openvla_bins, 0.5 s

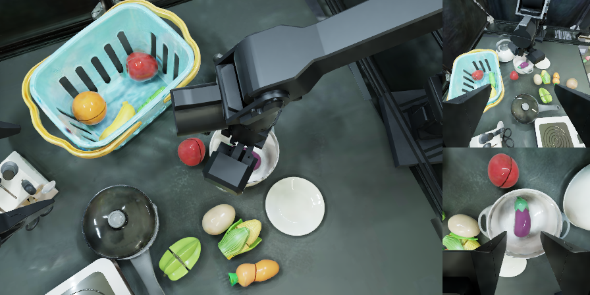R 39 -3 652, -3 31 95, 44 -85 29, 45. L -199 20 411, 67 -17 72, 51 82 -28, 86. Camera 707, 0 -31 -95

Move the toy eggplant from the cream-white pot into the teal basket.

133 139 158 127 125 127 137 128 128 128 128 128 128 255
